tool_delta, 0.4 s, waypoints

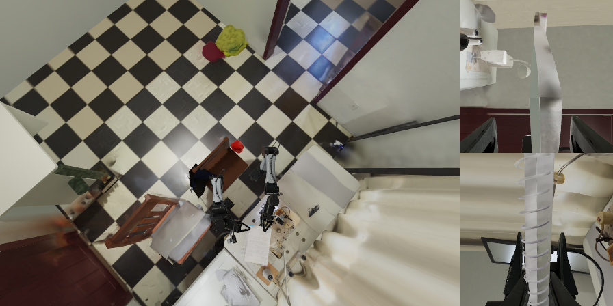R 107 1358 -145, 97 5 -22, -5 100 2, 15. L 205 1369 -146, -29 3 -96, 5 -100 -4, 53. Camera 1779, 0 97 23, 100 0 0

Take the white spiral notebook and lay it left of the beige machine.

R500500500500500500485 L504496509500502500460
